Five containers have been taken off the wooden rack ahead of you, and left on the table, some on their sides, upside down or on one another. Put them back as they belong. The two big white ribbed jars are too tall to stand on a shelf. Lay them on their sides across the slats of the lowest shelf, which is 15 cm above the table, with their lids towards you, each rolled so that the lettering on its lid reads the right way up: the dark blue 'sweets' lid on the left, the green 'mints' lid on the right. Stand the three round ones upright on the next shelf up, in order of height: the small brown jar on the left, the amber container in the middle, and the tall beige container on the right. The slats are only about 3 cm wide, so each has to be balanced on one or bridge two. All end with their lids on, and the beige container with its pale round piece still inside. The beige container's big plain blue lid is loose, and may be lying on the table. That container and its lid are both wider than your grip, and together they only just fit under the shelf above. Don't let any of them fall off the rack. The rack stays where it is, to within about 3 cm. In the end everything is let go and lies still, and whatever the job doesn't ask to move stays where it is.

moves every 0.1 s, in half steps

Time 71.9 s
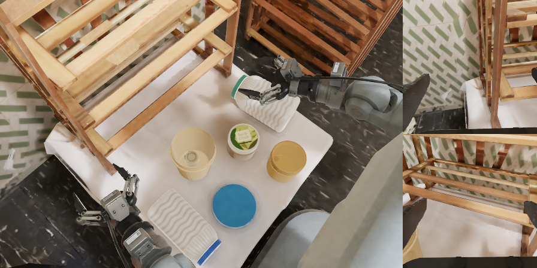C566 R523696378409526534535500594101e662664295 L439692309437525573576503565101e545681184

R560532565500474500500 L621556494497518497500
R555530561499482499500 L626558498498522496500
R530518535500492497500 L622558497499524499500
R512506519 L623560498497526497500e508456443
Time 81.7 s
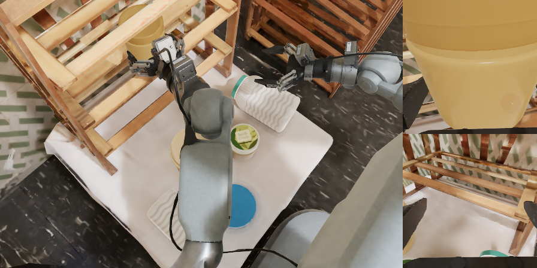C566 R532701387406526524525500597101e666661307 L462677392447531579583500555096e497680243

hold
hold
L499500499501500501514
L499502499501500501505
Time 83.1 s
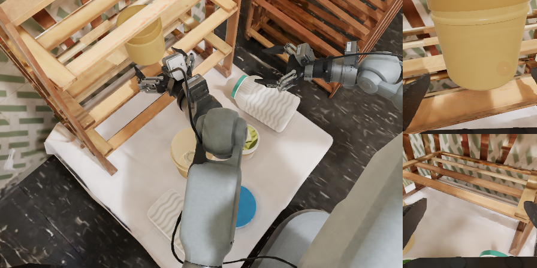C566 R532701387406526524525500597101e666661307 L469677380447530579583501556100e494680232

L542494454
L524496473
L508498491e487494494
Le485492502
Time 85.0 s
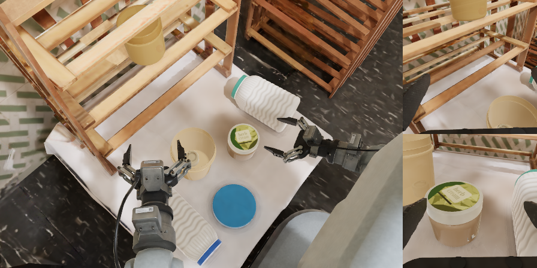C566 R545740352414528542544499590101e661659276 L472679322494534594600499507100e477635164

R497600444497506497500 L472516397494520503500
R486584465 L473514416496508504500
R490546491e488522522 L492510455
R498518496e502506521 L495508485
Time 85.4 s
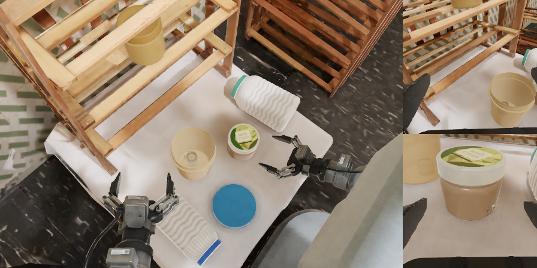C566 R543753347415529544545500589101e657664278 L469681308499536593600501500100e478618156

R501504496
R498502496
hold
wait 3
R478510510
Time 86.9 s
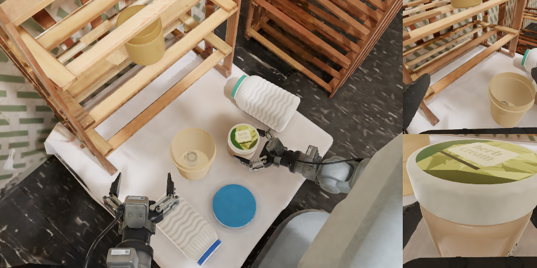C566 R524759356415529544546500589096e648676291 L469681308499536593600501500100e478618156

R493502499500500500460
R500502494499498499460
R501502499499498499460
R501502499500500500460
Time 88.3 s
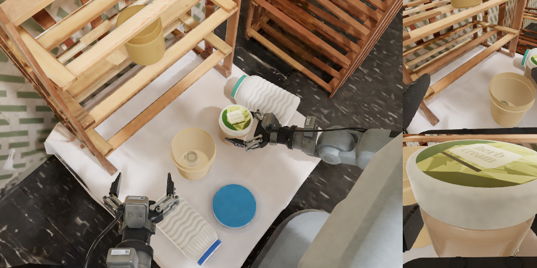C566 R514735360407524528531511594092e655671304 L469681308499536593600501500100e478618156

R435360522505492515490
R436360523509500514490
R432360509510504509490
R431362508513510506490
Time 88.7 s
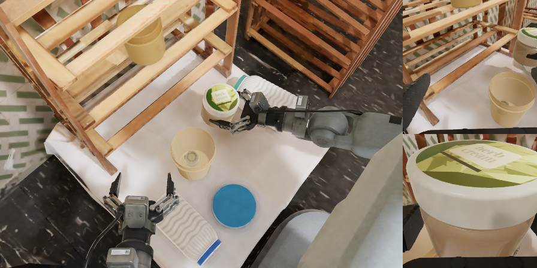C566 R501711363406519530532507595092e653673307 L469681308499536593600501500100e478618156

R423358495515514508490
R420364484514516505490
R414370476511518502490
R408374474510520501490
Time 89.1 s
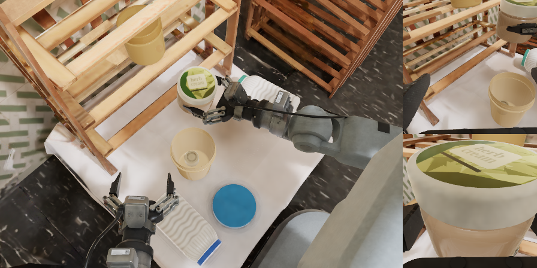C566 R486689361412518544544497590092e640681304 L469681308499536593600501500100e478618156

R396390466504518498490
R389404459501516496490e352552509
R379430458494510495490e341540521
R370454456487502494490
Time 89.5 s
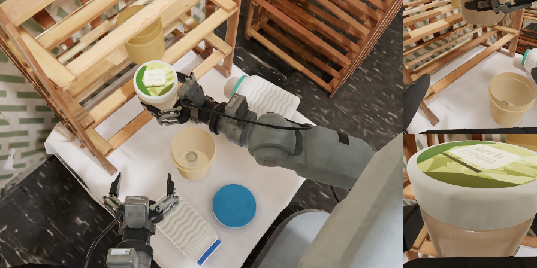C566 R463675354418525552553496585092e612690303 L469681308499536593600501500100e478618156

R390480476486500495490
R412490496489498498490e402500530
R455500508e455498538
R485490508
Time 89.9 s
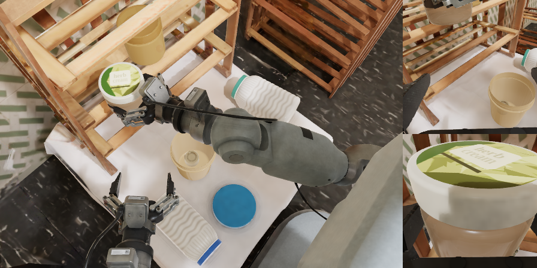C566 R449674352419530550552500585092e593691305 L469681308499536593600501500100e478618156

R499496501
R501496501
R500496503
R500494503
R501496501
R501496501
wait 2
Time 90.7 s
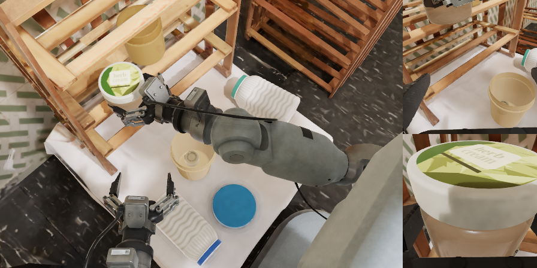C566 R449674352419530550552500585092e593691306 L469681308499536593600501500100e478618156

R481498512501500501490
R460496523
R447500535
R441502538e451486566
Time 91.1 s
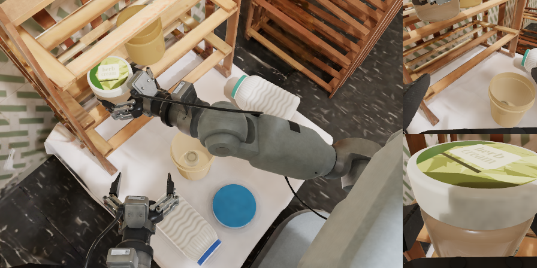C566 R441673356418529550552501585092e587690310 L469681308499536593600501500100e478618156

R443504540e454482575
R444502538
R457508523
R474512514e484486542
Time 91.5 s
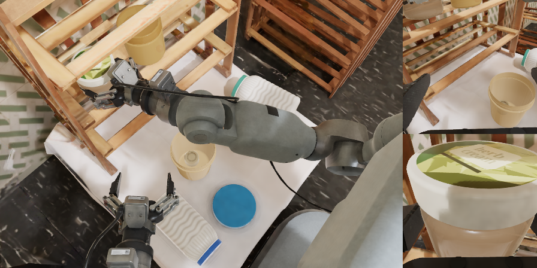C566 R432674362418529550552501585092e579687320 L469681308499536593600501500100e478618156

R488516508e500488548
R496516504
R498512496
R500506497e502498513
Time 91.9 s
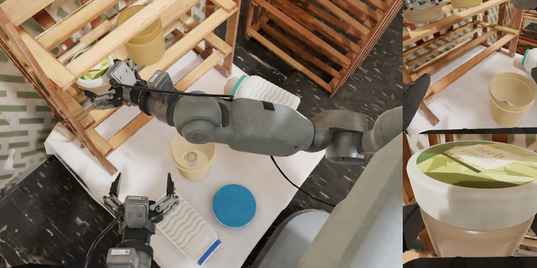C566 R431677363418529550552500585092e580686325 L469681308499536593600501500100e478618156

Re501496511
hold
R499500499501500501514
R499500499501500501509
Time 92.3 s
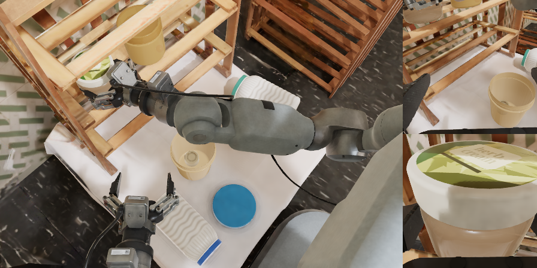C566 R431676363418528550553500585095e580685327 L469681308499536593600501500100e478618156

R499504499501500499508
hold
hold
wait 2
R522500485
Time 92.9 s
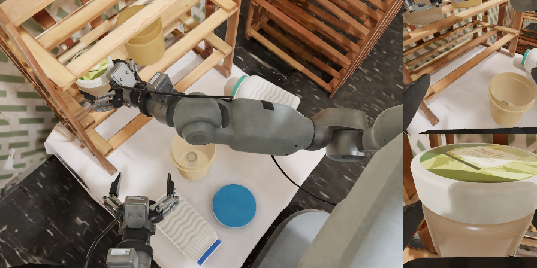C566 R432677363419528551553500585100e581686327 L469681308499536593600501500100e478618156

R544498472
R559502459e555506514
R563500457e559502524
R554498458
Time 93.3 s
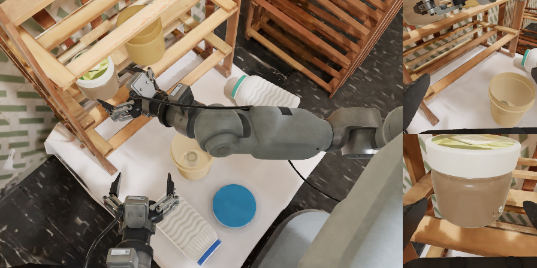C566 R443677356419529551553499585100e590687329 L469681308499536593600501500100e478618156

R549498458
R529500477e525498514
R511500491e508494521
R500496500
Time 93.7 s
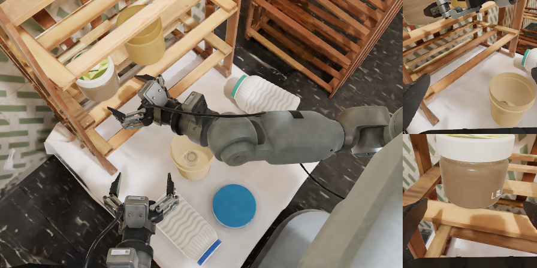C566 R448677353419529551553499585100e595687330 L469681308499536593600501500100e478618156

hold
hold
hold
R505480494500500503500 L515522484500498497500
R511460488499498504500 L531544466500496497500
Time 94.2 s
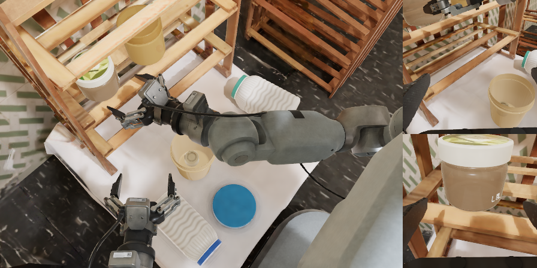C566 R448674352418528550552500585100e594686331 L470683307498535594600501502100e478618156

R504440496500498503500e485486538 L554574443497488494500
R496428513e467478551 L567586431495482490500
R491424510 L581592422495476485500
R494436500500502500500 L580590421496470483500
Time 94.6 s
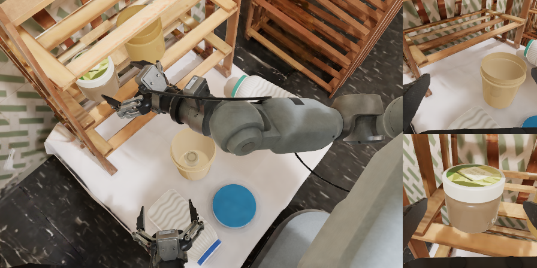C566 R448663352418528550552499585100e590683337 L481698294485536592598496518100e481618154

R496466499e471486523 L584592422496468480500
R496482502e487478542 L584590422496466480500
R500496503 L581592422496464480500
L580596421496462480500
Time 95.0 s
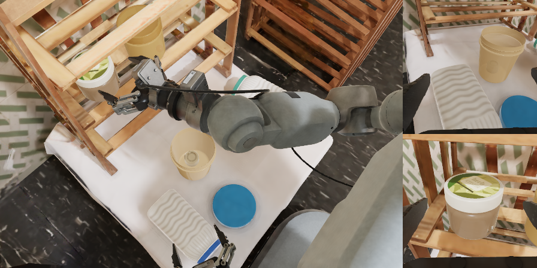C566 R448659352419528551553500585100e586681341 L495714280465539585589485543100e489630152

Re496480537 L576600425495462482500e588584483
Re497474548 L574604427495464482500e604580483
R499496501 L558606436496466483500
L550610445496470486500
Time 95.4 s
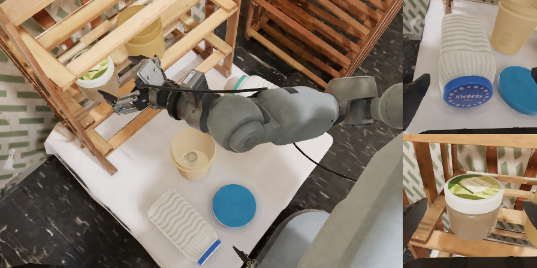C566 R448659352418528551553500585100e586678346 L507734268450545574572475564100e507646150

R500504500e497470545 L532594464495480493500
Re494462557 L523582480496492496500e567538507
R502498504 L507544490e543516501
R503504500 L497518489
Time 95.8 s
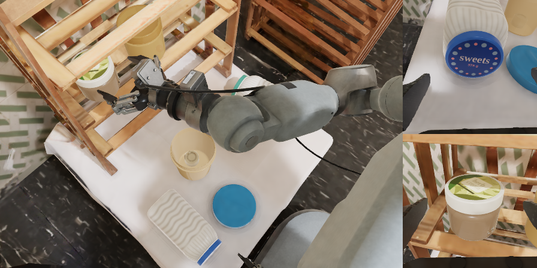C566 R448659352418528551553500585100e585675351 L511746264446548570567474569100e518653152

R501504501 L497504494
hold
hold
hold
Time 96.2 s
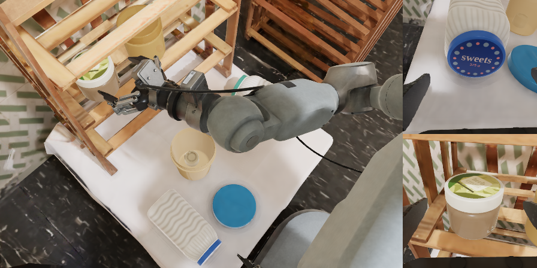C566 R448659352419528551553500585100e585674352 L511746264446548570567474569100e518653152

hold
hold
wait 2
L483512522
L465526544
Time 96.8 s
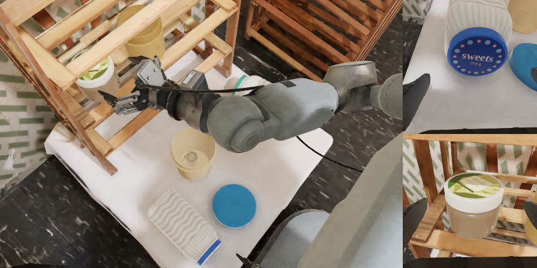C566 R448659352419528551553500585100e585674352 L510749266447548569567474569100e518655153

L459526552
L461524546e522528517
L471522535e530522511
L473518524
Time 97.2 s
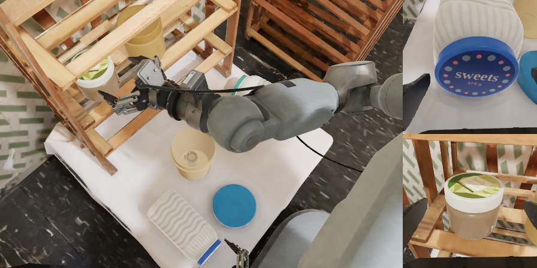C566 R448659352419528551553500585100e585674352 L503753275447548570567474569100e521660157

L486512512497498500460
L493504507500500500460
L497500503500500500460
L499498501500500500460
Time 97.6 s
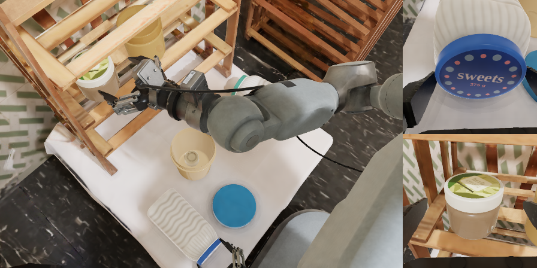C566 R448659352419528551553500585100e585674352 L502754276446548569567475570088e521661157

L499498501500500500460
L499498501500500500460
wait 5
L491472513503500500490
L480442525507500498490
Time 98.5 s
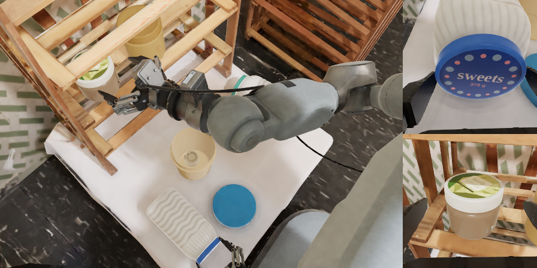C566 R448659352419528551553500585100e585674352 L501751277447548570567474569088e520660157

L456414549518502495490
L440402564524502492490e478480488
L432396576522504493490e480484493
L436398577519504491490
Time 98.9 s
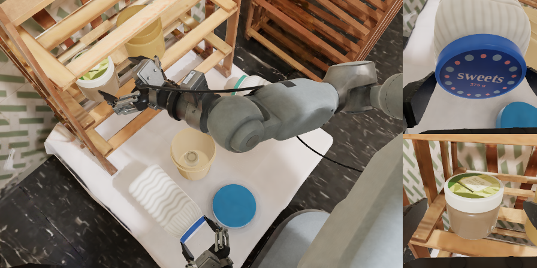C566 R448659352419528551553500585100e585674352 L490733289452542577566460564088e514657156

L445400585511506491490
L454396596507506493490
L467400608501504496490e486538539
L475410615494504500490e496562561
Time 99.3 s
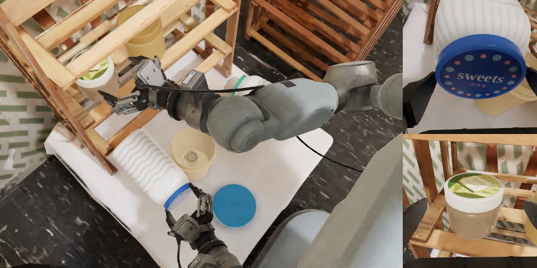C566 R448659352419528551553500585100e585674352 L482717308457545578566457561088e509662162

L482430627488500505490
L483448633484498512490
L487476637484498518490
L481504631483494519490
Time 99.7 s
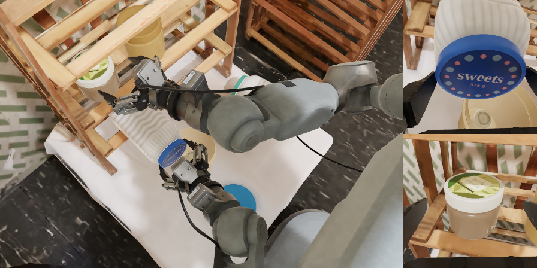C566 R448659352419528551553500585100e585674352 L478710334450551570568472568088e509679187

L473516602488496513490e511552625
L468512577493498507490
L472512534496498504490
L488502513
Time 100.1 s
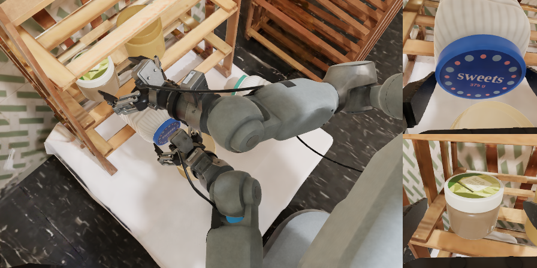C566 R448659352419528551553500585100e585674352 L474712347447551568569479570088e510686204

L496502499
hold
hold
L481498518501498501490
L464496537504498501490
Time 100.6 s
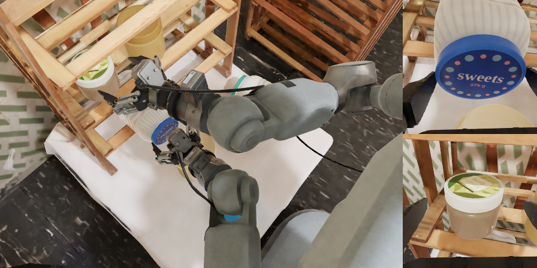C566 R448659352419528551553500585100e585674352 L472712349447551568568479570088e509686206

L449496551
L443502554
L443504551
L447504547
